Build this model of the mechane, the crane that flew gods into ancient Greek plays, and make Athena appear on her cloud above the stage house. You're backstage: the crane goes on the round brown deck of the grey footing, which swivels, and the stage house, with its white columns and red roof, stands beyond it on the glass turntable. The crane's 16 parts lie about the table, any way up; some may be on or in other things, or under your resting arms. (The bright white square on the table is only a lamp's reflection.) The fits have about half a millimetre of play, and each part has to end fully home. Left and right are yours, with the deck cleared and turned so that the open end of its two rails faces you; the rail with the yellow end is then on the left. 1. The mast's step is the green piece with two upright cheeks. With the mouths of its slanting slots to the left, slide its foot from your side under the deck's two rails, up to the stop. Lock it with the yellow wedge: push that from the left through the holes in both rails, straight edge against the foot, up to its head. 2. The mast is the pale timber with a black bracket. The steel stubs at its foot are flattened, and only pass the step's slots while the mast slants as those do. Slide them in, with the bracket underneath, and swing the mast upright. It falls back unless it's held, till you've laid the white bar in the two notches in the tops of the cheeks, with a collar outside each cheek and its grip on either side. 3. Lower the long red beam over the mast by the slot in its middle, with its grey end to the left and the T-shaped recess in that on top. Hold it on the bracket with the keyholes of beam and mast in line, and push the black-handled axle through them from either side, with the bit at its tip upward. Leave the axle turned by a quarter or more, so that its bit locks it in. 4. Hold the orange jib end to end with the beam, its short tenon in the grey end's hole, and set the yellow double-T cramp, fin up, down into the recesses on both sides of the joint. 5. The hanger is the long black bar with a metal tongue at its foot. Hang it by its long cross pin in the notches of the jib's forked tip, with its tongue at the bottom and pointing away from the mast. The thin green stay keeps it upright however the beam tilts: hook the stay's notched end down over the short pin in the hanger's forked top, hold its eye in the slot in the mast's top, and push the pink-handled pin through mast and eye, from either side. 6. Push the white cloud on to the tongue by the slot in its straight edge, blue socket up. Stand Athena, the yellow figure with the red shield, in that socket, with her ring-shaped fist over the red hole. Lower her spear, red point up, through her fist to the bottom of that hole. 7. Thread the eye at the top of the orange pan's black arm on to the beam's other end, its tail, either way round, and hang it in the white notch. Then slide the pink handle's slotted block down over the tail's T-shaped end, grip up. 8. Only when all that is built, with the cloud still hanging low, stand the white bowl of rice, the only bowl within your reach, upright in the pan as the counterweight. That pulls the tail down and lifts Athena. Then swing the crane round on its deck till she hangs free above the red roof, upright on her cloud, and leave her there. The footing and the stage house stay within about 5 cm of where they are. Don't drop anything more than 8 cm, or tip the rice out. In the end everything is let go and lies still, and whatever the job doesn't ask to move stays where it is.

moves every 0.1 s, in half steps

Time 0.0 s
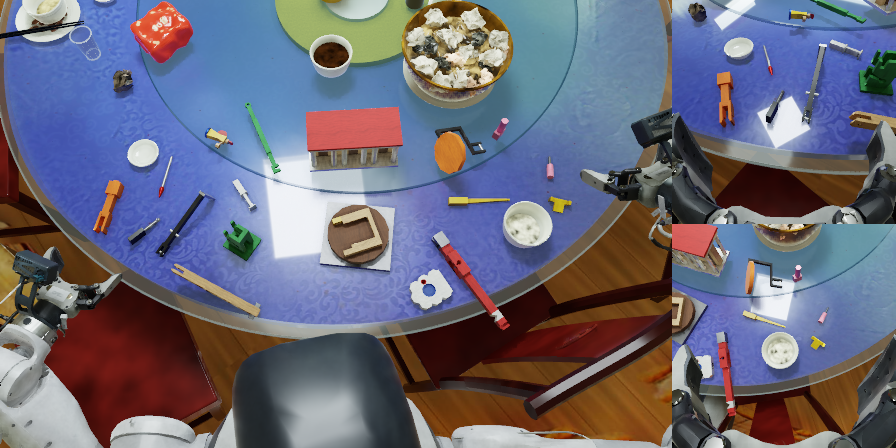C569 R609690346471558576593499536127e627696233 L384743321536527589593500463126e406763211

R478520502494500498500
R454540501487500495500
R441552502483500493500
R461534501489500495500
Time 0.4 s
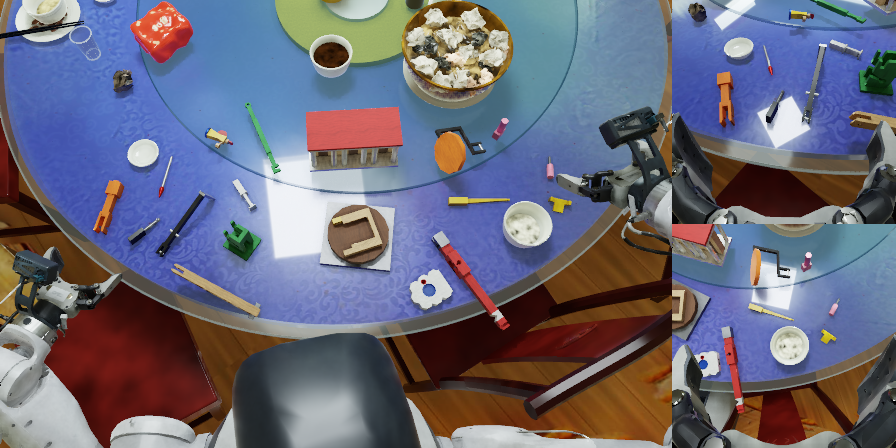C569 R602697346473565572594500535127e626694233 L384743321536527589593500463126e406763211

R461534501489498495460
R452542502487500495460
R442552500483500493460
R461536499489498495460e490468504
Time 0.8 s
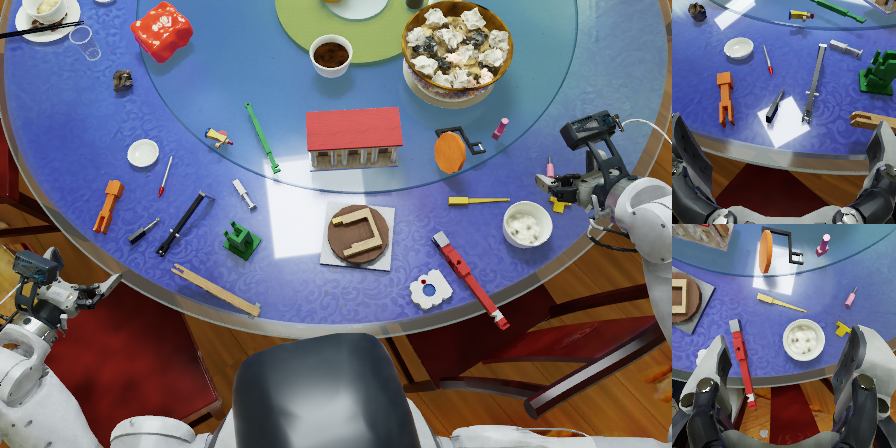C569 R592705347476571566594500535077e625689235 L384743321536527589593500463126e406763211

R461536499489498495460e488464508
R454542501485502494464
R444552501483500493479
R461536501489498495491
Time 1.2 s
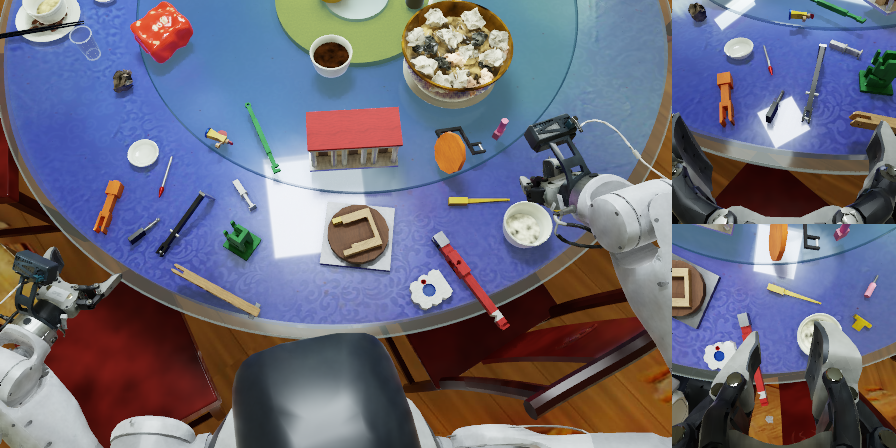C569 R584713347478578559594500535036e622681238 L384743321536527589593500463126e406763211

R461536499489498495500
R452540502487500495500
R442550500483500493500
R461536499489500495500
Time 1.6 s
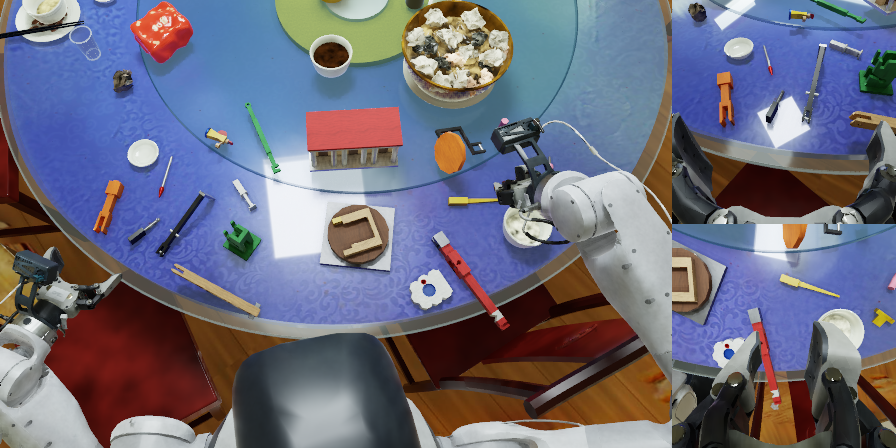C569 R574720347481584552594500534036e618675243 L384743321536527589593500463126e406763211

R463536500489498495500
R452542502487500495500
R444548501483500493500
R461534499489500495500
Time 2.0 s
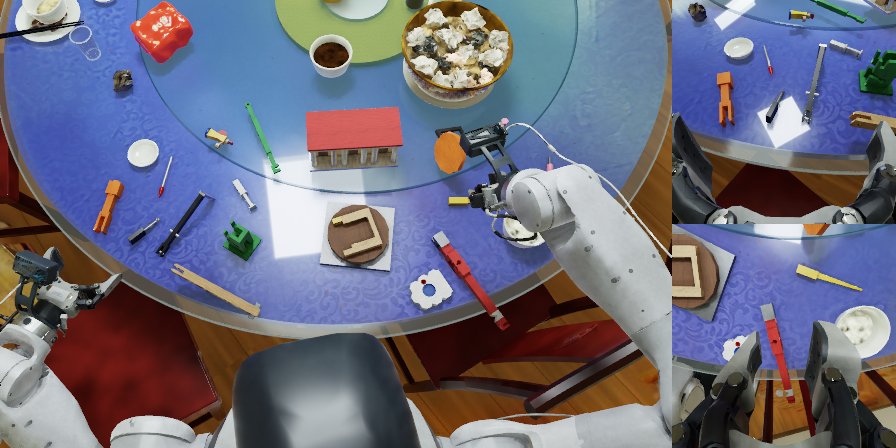C569 R565728347484589544594500534036e612670251 L384743321536527589593500463126e406763211

R464534503491500496500
R454542503487500495500
R444550501483500493500
R462532502489500495500
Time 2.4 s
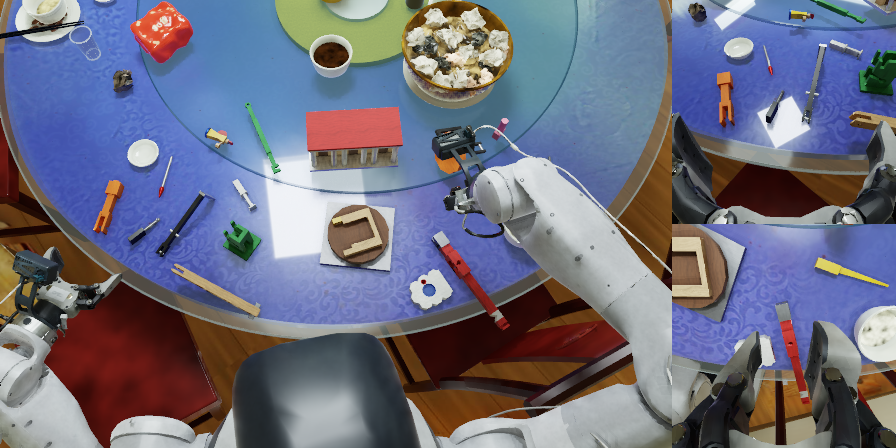C569 R556736347487593536594500533036e605666259 L384743321536527589593500463126e406763211

R464532503491498496500
R453540504487500495500
R444550501483500493500
R462532502489500495500
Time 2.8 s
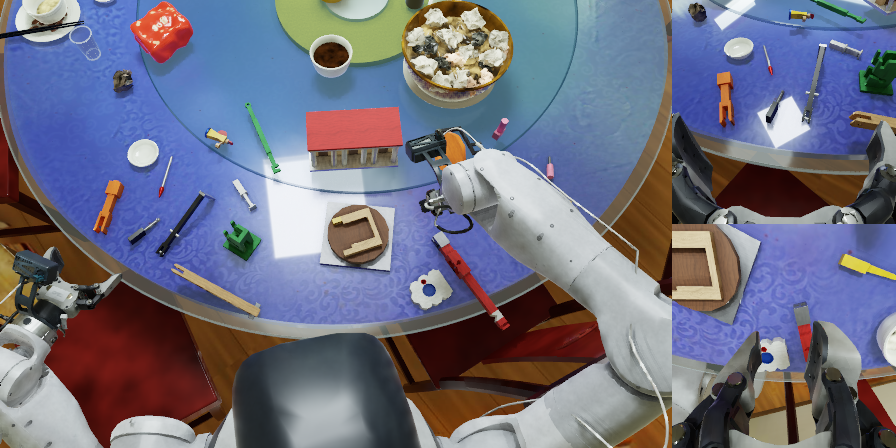C569 R547744347490596527594500533036e597665268 L384743321536527589593500463126e406763211

R464532503490500498500
R454540503486502497500
R444550501483500493500
R462534502491500496500
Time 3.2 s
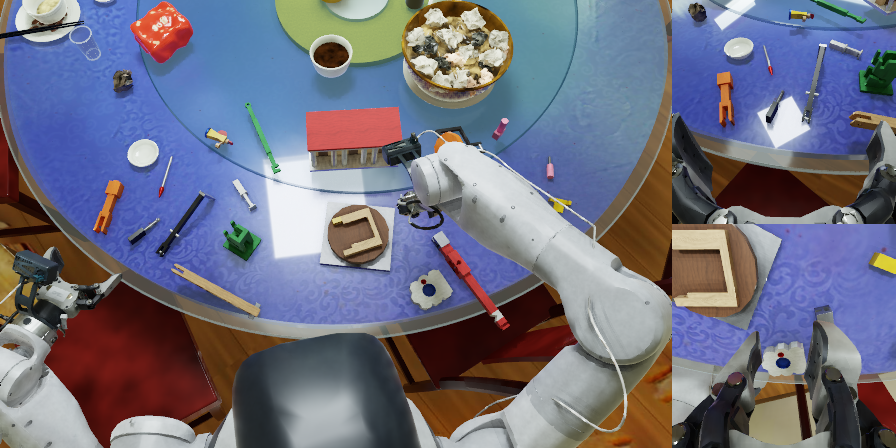C569 R538751348493598518594500533036e588667277 L384743321536527589593500463126e406763211

R462532502491500496500
R453540504487500495500
R445546501484500496500
R462534502490502498500
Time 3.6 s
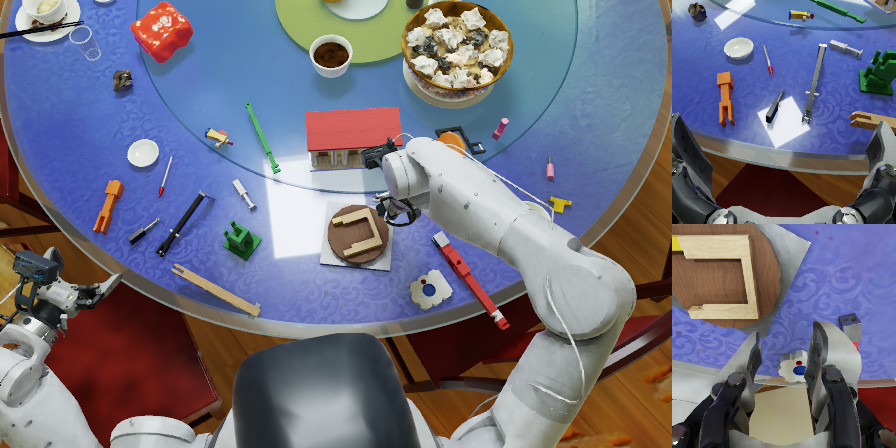C569 R530759348496599510595500532036e579670285 L384743321536527589593500463126e406763211

R469526502493500497500
R471524501491500496500
R471524501493500497500
R478520502494500498500
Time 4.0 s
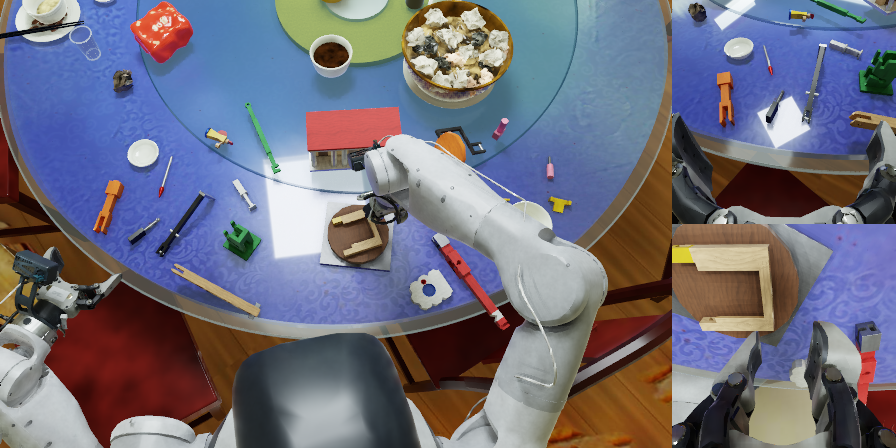C569 R524764348499600505595500532036e573673289 L384743321536527589593500463126e406763211

R480516501
R484512502496500498500
R487510501
R487510501496500500500
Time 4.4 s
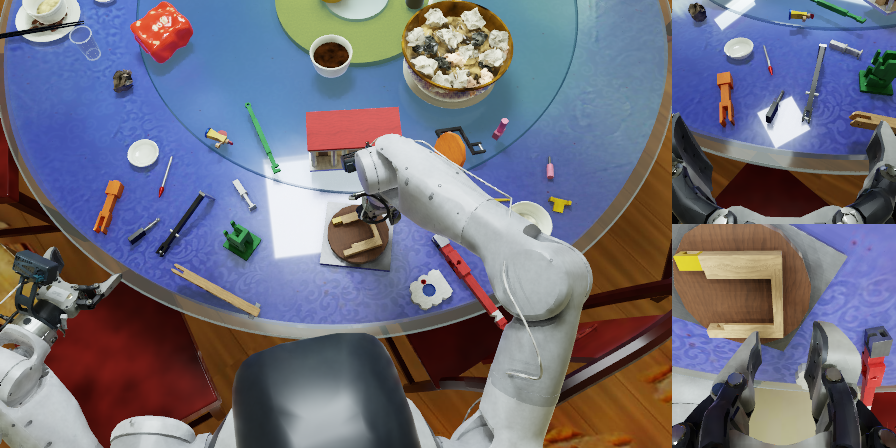C569 R521766348500600502595500533036e569675291 L384743321536527589593500463126e406763211

R487510499
R488510502496502498500
R491506501
R496504500
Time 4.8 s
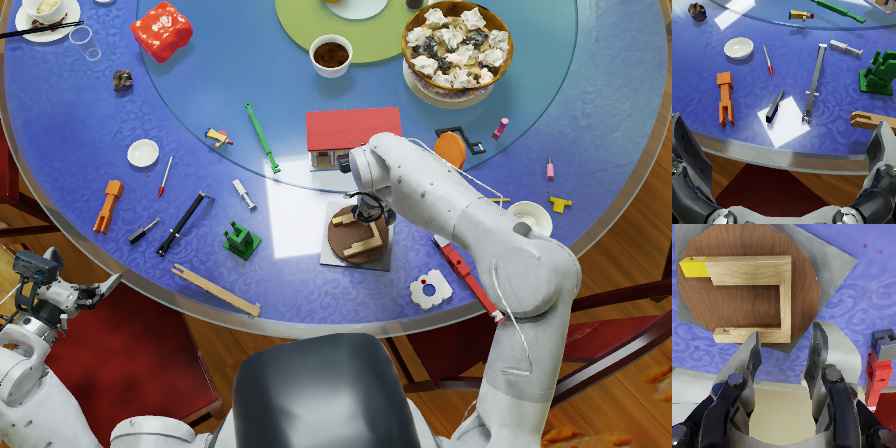C569 R520767348500600500595500532036e567677292 L384743321536527589593500463126e406763211

hold
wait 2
R500518500
R499530502
R501534498
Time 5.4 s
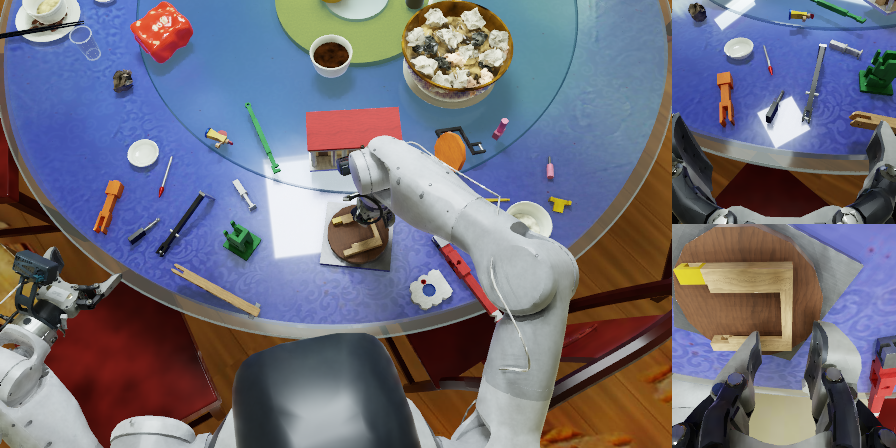C569 R519771348500600500595500532036e566678293 L384743321536527589593500463126e406763211

R502522501
R502516501
R502516501
R502516501
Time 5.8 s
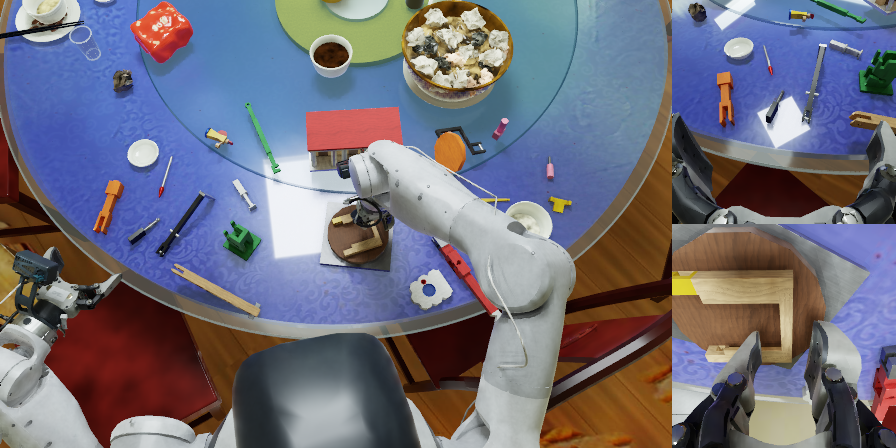C569 R519775348500600500595500532036e566680294 L384743321536527589593500463126e406763211

R502516501
R502516501
R502514501
R502512501
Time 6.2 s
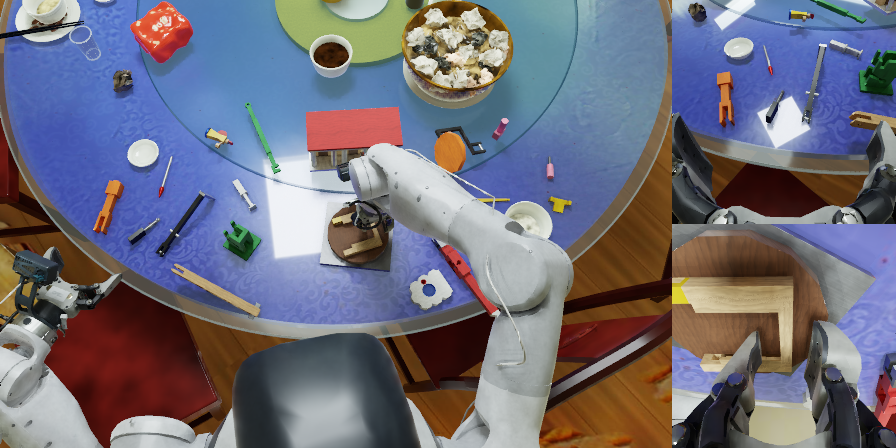C569 R519778348500600500595500532036e566681295 L384743321536527589593500463126e406763211

R501506503500498500465
R502502501500498500465
R502500501501500498479
R500500500500500500492
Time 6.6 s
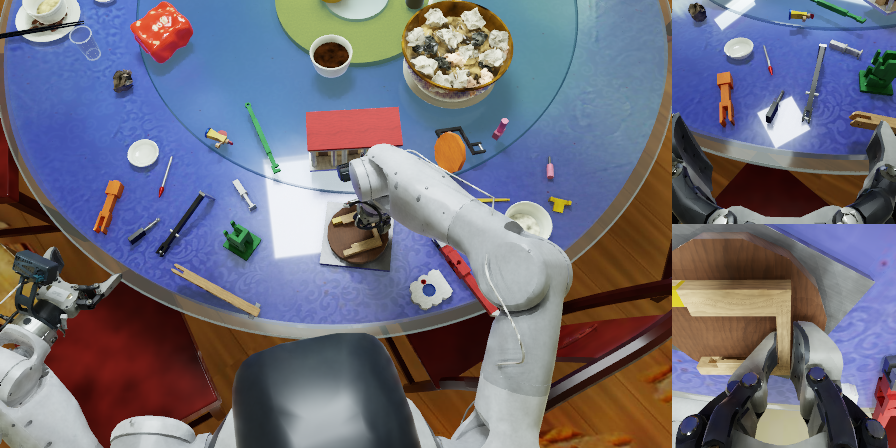C569 R520778349500600500595500532010e566682295 L384743321536527589593500463126e406763211

R498500499500500500492
R500500500500500500492
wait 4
R497500503500488500492
R495500507500476500492
R495500507500472500492
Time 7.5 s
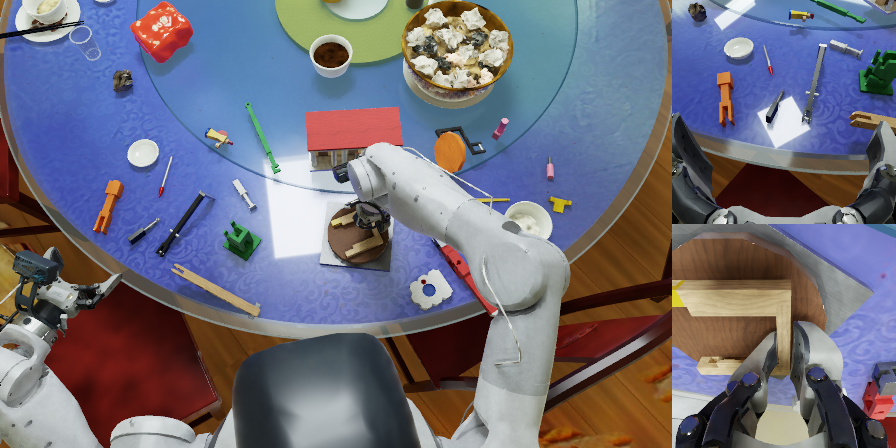C569 R519778349500600500591500542010e565682295 L384743321536527589593500463126e406763211

R495500507500472500492
R495500507500472500492
R495500507500472500492
R495500507500474500492
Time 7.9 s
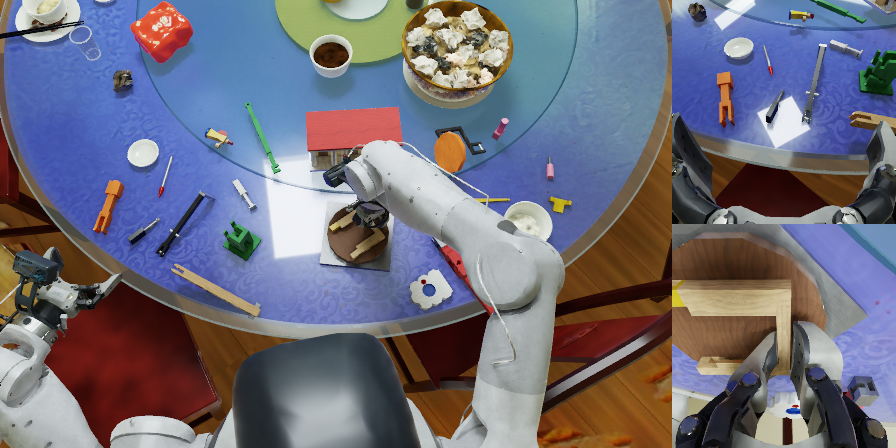C569 R518778351500600500580500560010e564683296 L384743321536527589593500463126e406763211

R493500506500474500492
R493500506500472500492
R493500506500472500492
R493500506500472500492e481496499
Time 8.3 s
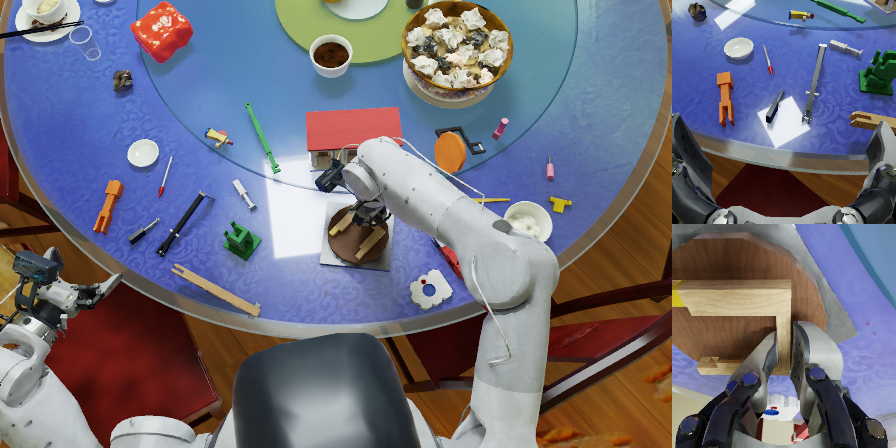C569 R517778352500600500566500575010e562684296 L384743321536527589593500463126e406763211

R493500506501472498492e481494499
R493500506501474498492
R491500505500474500492
R492500503500472500492
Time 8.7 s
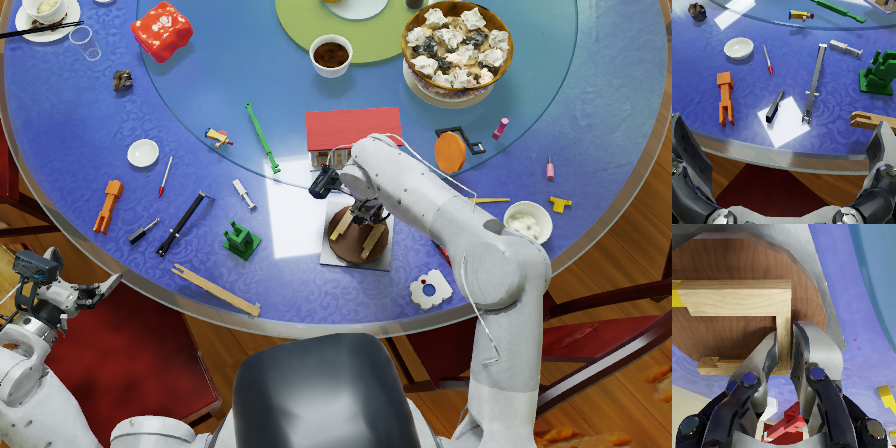C569 R516778353500600500549500587010e559683296 L384743321536527589593500463126e406763211

R492500503500472500492
R492500503500472500492
R492500503500472500492
R495500502500484500492
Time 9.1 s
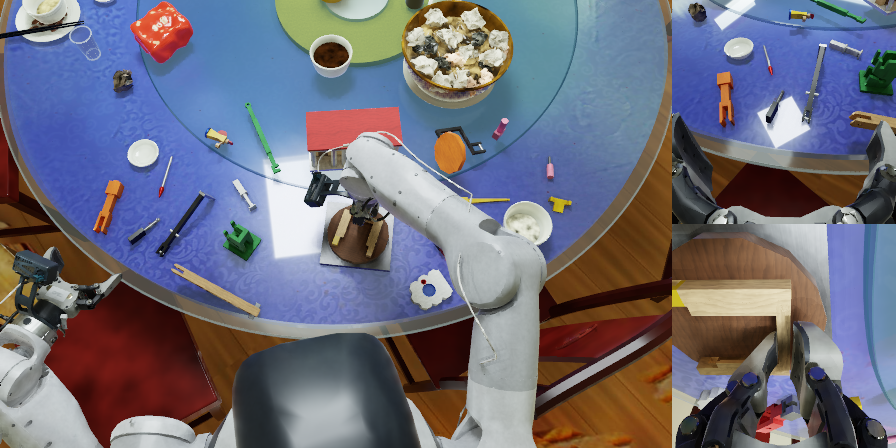C569 R514778354500600500532500595010e558684297 L384743321536527589593500463126e406763211

Re490494498
Re490494498
hold
R500500500500500500516
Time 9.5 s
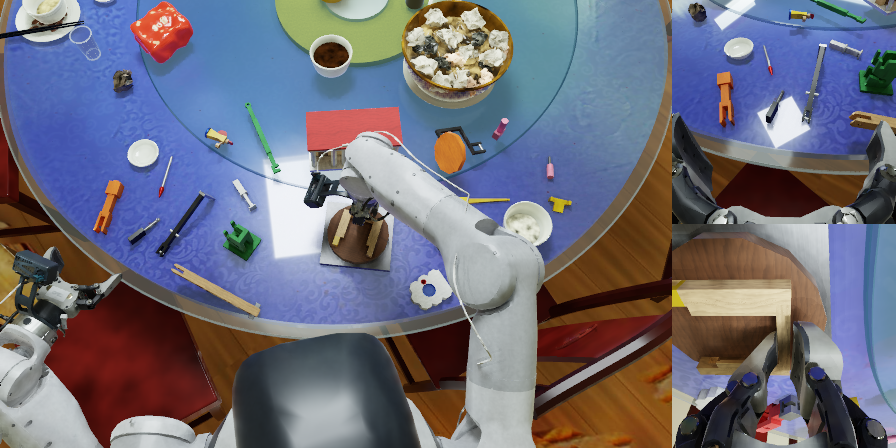C569 R514778354500600500531500595010e557683296 L384743321536527589593500463126e406763211

R500500500500500500516
R500500500500500500513
hold
hold
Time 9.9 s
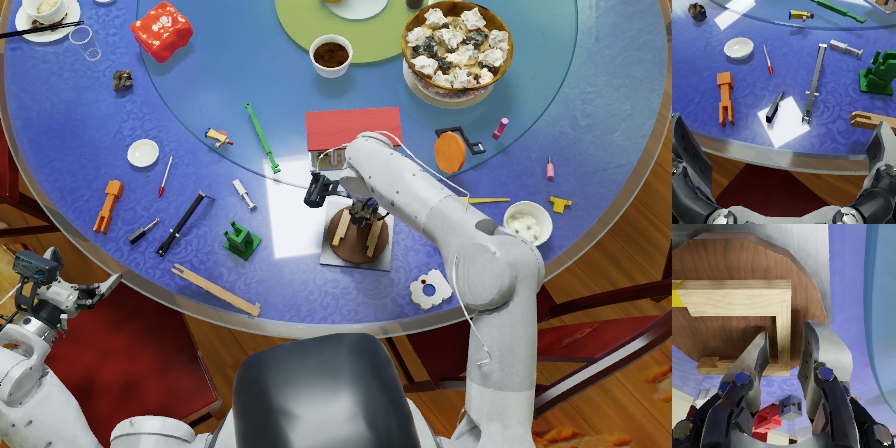C569 R514778354500600500531500595023e557683296 L384743321536527589593500463126e406763211

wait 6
R500478500
R500458500
R498446504
R501446503
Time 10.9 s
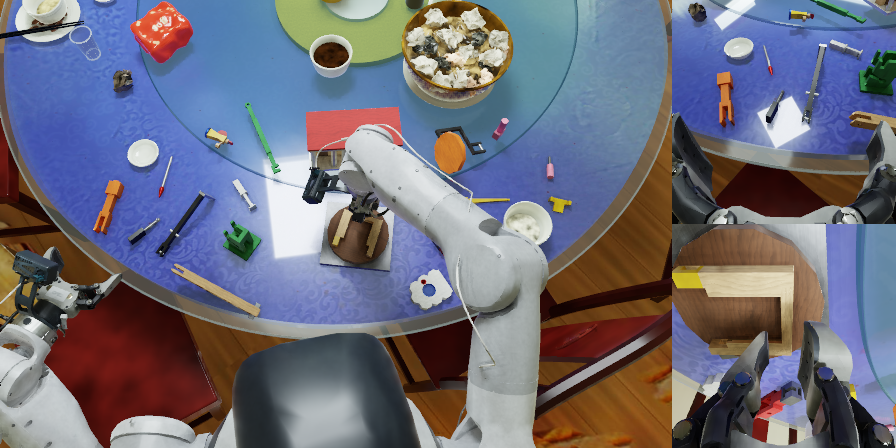C569 R514771353500600499531501595023e557680295 L384743321536527589593500463126e406763211

R473466493506504507500
R443484485509508515500
R435498473505506515500
R435498473505506515500
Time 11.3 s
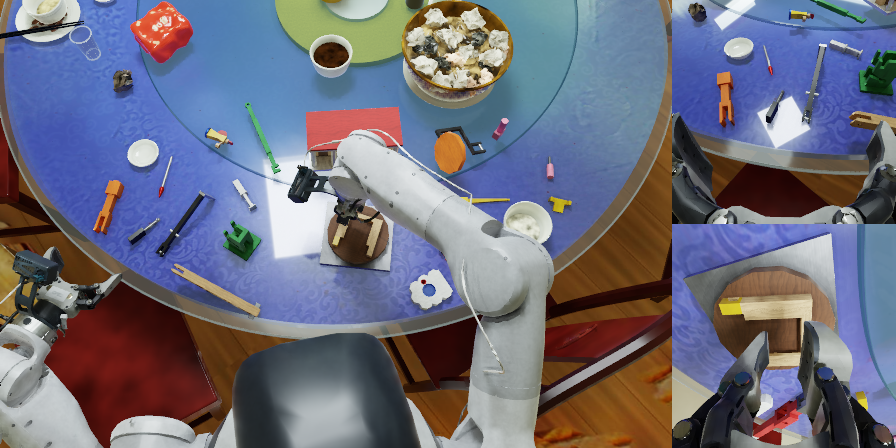C569 R503768351491599505536499593023e557676293 L384743321536527589593500463126e406763211

R433496473507506516500
R436496472507506514500
R435498473507506514535
R432498472507506516535
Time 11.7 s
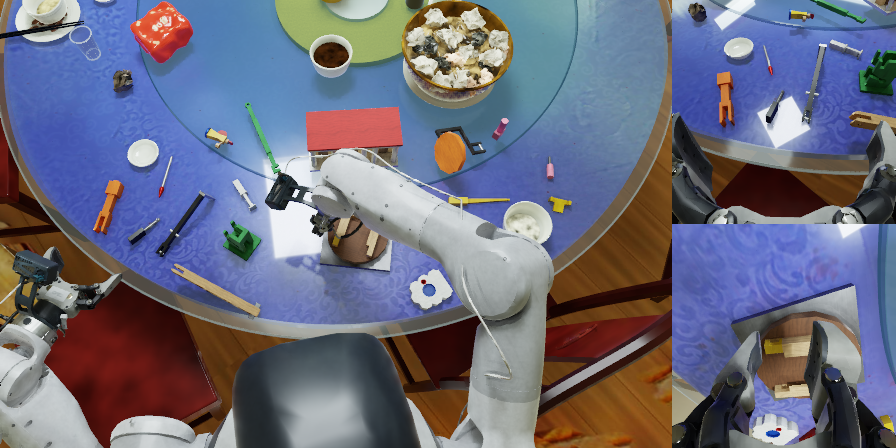C569 R489767346480597511542498591044e556674292 L384743321536527589593500463126e406763211

R433498473507506516523
R435498473507506514506
R434498471507506514500
R434498471507506516500
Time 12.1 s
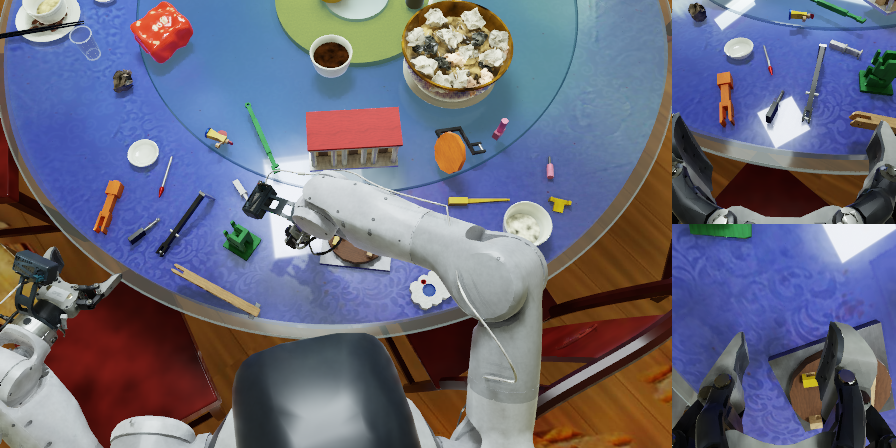C569 R476767341470594518547498588057e554674292 L384743321536527589593500463126e406763211

R434498471507506516500
R432498472507506516500
R434500471505506515500
R438504483504504510500
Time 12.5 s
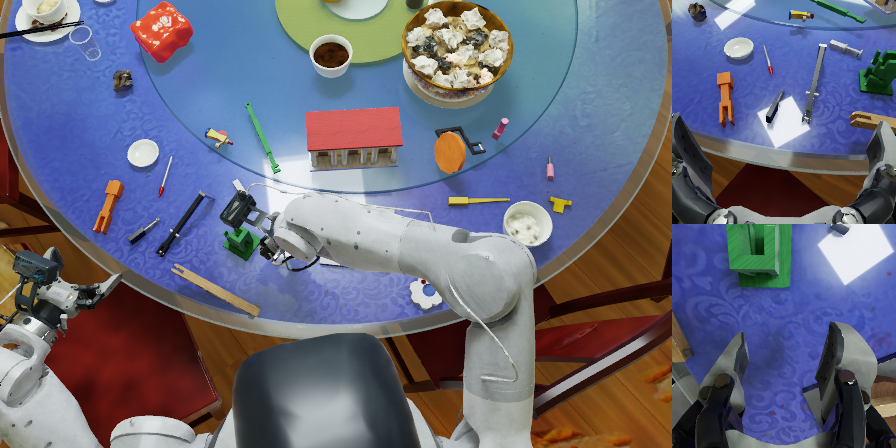C569 R462766337461589525552499585057e551674292 L384743321536527589593500463126e406763211

R443508492503504508500
R451506499501504507500
R461504501502502505500
R477502504
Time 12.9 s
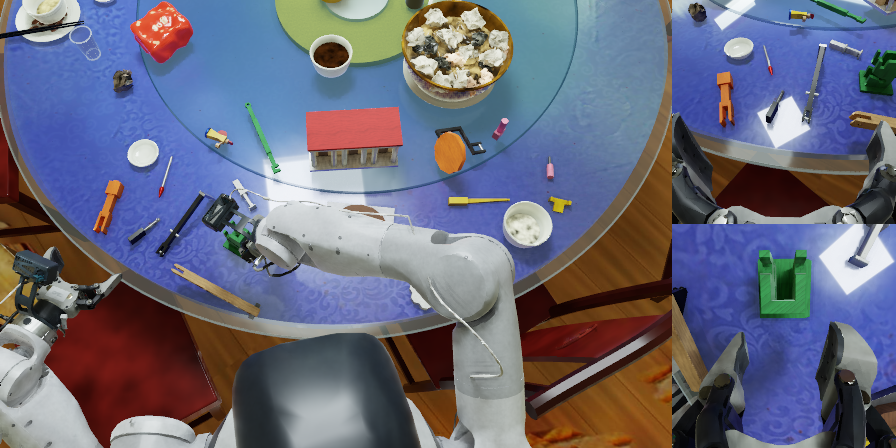C569 R453768337458587527554500584057e545677293 L384743321536527589593500463126e406763211

R482504506
R483504510
R485504511
R487504510
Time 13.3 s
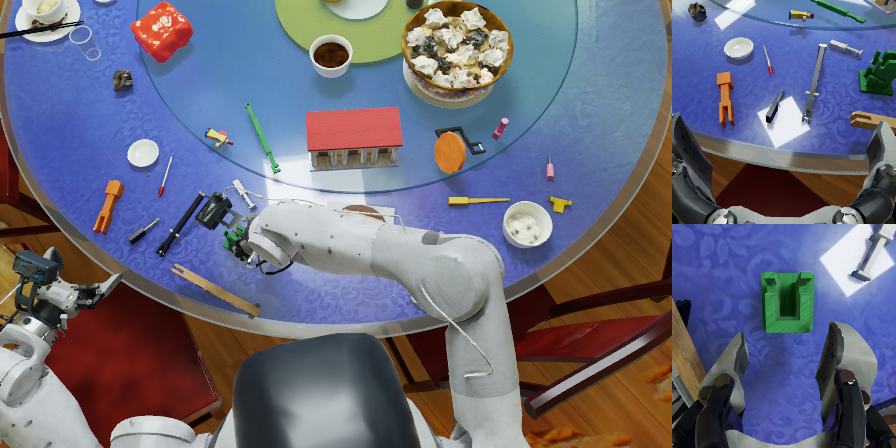C569 R450768338458587527554500584057e542679293 L384743321536527589593500463126e406763211

R490504509
R488506508
R490504509
R493504508e498514506
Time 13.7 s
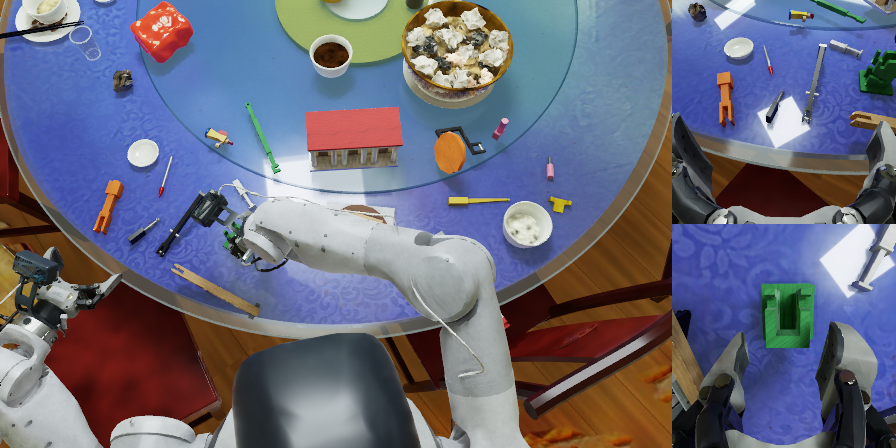C569 R448769340458587527554499584057e540681293 L384743321536527589593500463126e406763211

R498502506e502512505
hold
hold
hold
hold
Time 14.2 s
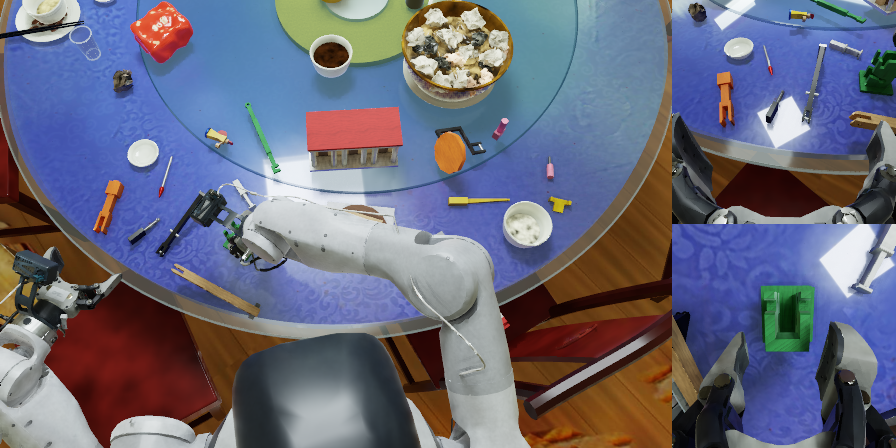C569 R447769340458587527554500584057e540683294 L384743321536527589593500463126e406763211

hold
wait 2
R494514504
R490526509
R489532506
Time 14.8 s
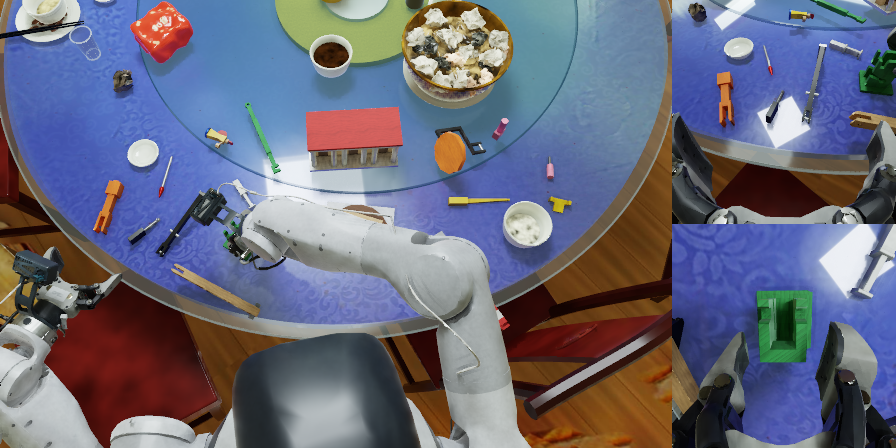C569 R447772341458587527554500584057e539685294 L384743321536527589593500463126e406763211

R492522503
R492516503
R490514503
R492516503
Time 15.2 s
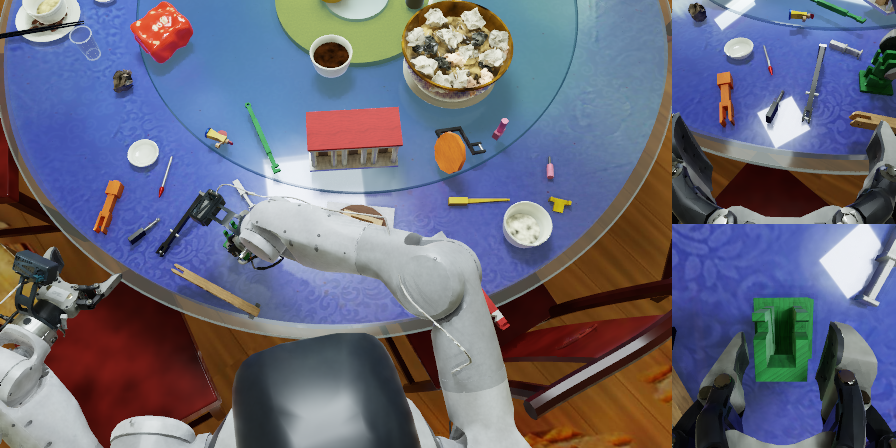C569 R445775342458587527554500584057e537688295 L384743321536527589593500463126e406763211

R493514501
R493514501
R491514501
R493512501
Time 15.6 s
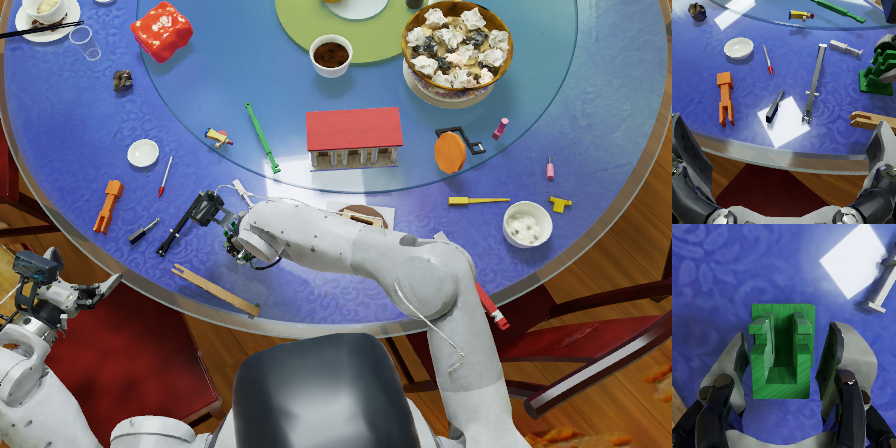C569 R444778343458587527554500584057e535690295 L384743321536527589593500463126e406763211

R496506500500500500460
R498502499500500500460
R498502499500500500460
R498502499500500500464
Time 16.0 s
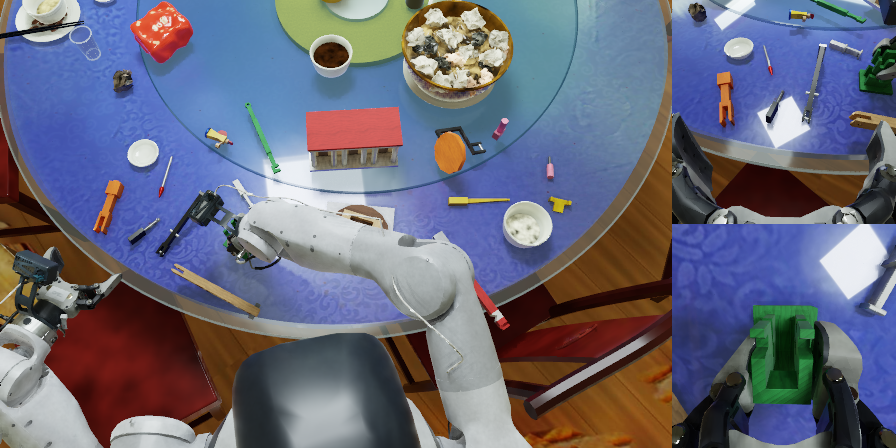C569 R444778343458587527554500584037e535690295 L384743321536527589593500463126e406763211

R499502497500498500464
R499502497500498500464
hold
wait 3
R501488498 L528508494503504499500
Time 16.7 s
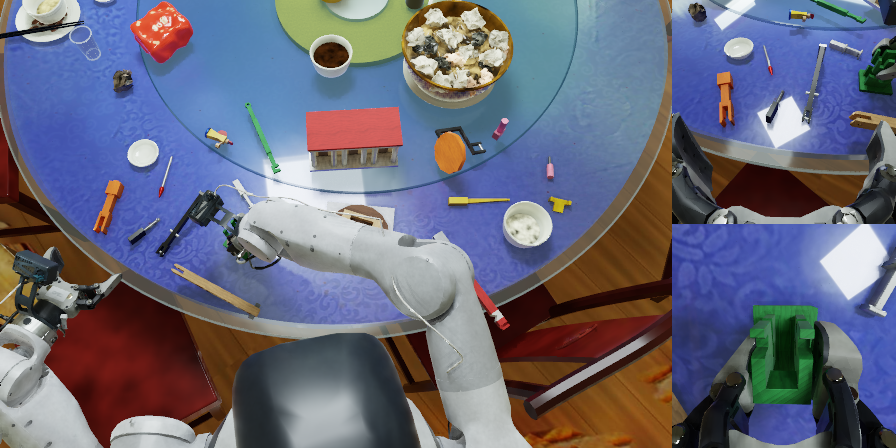C569 R444778343458587527554500584037e535690295 L385743321536527589593500463126e407763211

R500472500 L557516489505508498500
R497460501 L573520486504510495500
R497472501 L549512490503506497500e523498470
R500472500 L548512489503506497500e522496468
